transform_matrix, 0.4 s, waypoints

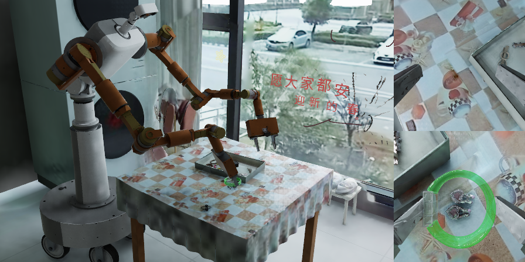R 582 -61 38, 32 25 -91, 61 -79 0, 71. L 676 232 95, 33 -41 -85, -78 -63 0, 84. Camera 999 -1677 881, -32 88 -34, 94 34 0
right matrix: 0.719 0.615 0.324 0.582 0.563 -0.789 0.248 -0.061 0.408 0.004 -0.913 0.038; gripper: 0.071
left matrix: 0.535 -0.780 0.326 0.676 -0.663 -0.626 -0.411 0.232 0.525 0.004 -0.851 0.095; gripper: 0.084

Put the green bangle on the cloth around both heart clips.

right matrix: 0.713 0.623 0.322 0.584 0.569 -0.782 0.255 -0.060 0.411 0.002 -0.912 0.021; gripper: 0.067
left matrix: 0.535 -0.779 0.326 0.676 -0.662 -0.627 -0.411 0.232 0.525 0.004 -0.851 0.095
